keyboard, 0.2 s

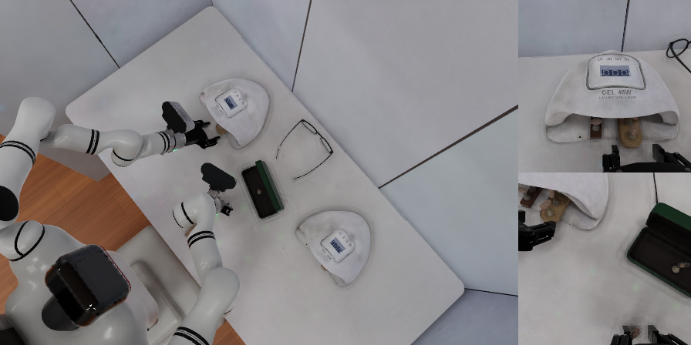R -106 1303 165, 13 97 18, 83 -1 -56, 27. L -145 1294 383, 54 76 37, 56 -1 -83, 48. Camera 1335, 0 98 19, 100 0 0

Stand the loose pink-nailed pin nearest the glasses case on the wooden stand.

R> d1 f4 w1 x3
